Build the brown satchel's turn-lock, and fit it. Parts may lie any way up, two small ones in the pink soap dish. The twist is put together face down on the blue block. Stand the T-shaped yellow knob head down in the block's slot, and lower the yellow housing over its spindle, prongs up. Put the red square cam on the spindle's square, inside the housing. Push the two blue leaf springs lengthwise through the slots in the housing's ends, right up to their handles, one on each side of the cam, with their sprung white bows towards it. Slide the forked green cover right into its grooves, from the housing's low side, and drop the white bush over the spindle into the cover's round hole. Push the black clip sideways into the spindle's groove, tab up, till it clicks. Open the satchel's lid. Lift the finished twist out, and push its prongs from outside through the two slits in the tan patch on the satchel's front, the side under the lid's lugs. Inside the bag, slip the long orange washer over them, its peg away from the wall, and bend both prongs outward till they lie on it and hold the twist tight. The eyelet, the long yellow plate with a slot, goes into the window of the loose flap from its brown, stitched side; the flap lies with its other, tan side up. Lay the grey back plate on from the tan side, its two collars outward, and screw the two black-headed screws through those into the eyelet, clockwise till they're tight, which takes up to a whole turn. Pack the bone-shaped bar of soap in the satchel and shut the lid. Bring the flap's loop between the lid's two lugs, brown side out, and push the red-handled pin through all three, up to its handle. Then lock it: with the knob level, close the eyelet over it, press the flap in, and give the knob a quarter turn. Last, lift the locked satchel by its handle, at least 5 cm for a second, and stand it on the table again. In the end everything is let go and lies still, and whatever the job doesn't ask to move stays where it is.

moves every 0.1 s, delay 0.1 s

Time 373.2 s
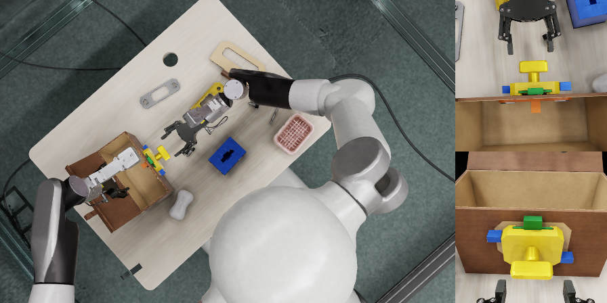C586 R463835279425530441438500578059e574770301 L429812254521597515559500419069e419722169

R523504530507497493500
R523506529508497492500
R521506531508497491500
R514504519505498494500
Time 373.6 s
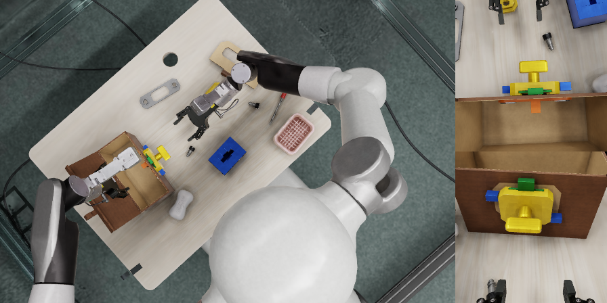C586 R472837291431543442435499576059e579765306 L429812254521597515559500419069e419722169

R513503520506498495500
R519506524507497493500
R522506531508497492500
R514504521505498495500
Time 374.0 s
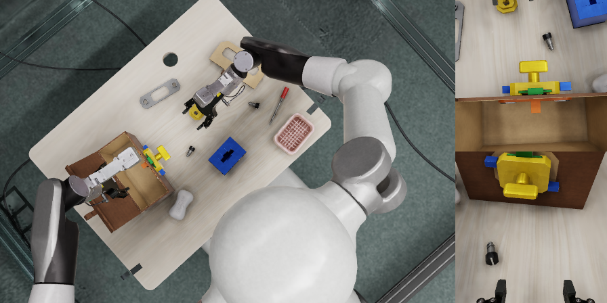C586 R479839300438554444432499573059e580761310 L429812254521597515559500419069e419722169

R515504520505498494500
R519507524507497492500
R521506530508497492500e501494505
R514504521505498495500e500497502
